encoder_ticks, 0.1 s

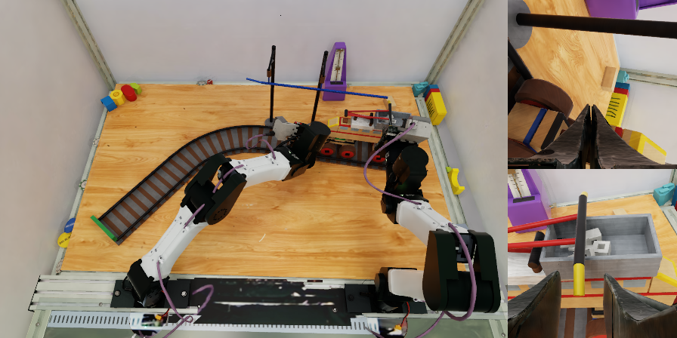R joints -1 74 27 48 7 4, 400 -332 194, 99 -15 1, -14 -99 -9, 30. L joints -51 142 108 9 -38 -96, 490 -163 93, 93 -16 -34, 30 -23 93, 0. Camera -178 10 953, 51 3 -86, 2 -100 -2
2035,2885,2355,2590,2132,2098,30,1472,3669,3273,2152,1620,958,0

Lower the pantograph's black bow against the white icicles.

2036,2881,2363,2568,2140,2093,30,1472,3669,3273,2152,1620,958,0
